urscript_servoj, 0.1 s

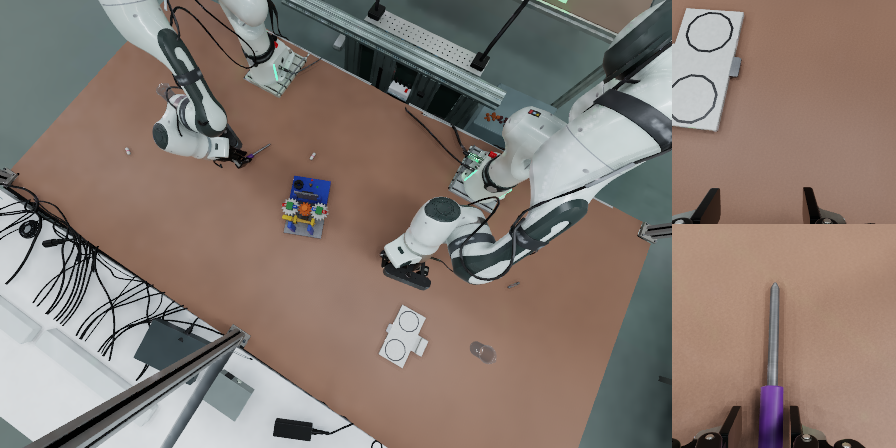R joints -19 23 33 -134 4 134 -147, 382 -367 16, -41 17 -89, 38 92 0, 36. L joints -8 1 -9 -146 46 161 -68, 502 376 142, 41 13 -90, 16 -98 -7, 58. Camera 594 201 971, -16 -10 -98, -51 86 -1
servoj([-0.3290, 0.4015, 0.5741, -2.3464, 0.0767, 2.3312, -2.5699]) # right
rq_move(153) # right
servoj([-0.1464, 0.0168, -0.1528, -2.5412, 0.8029, 2.8033, -1.1942]) # left
rq_move(89) # left

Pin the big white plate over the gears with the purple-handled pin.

servoj([-0.3323, 0.4132, 0.5788, -2.3278, 0.0675, 2.3214, -2.5608]) # right
rq_move(154) # right
servoj([-0.0375, 0.0215, -0.0516, -2.5650, 0.6155, 2.9712, -0.7917]) # left
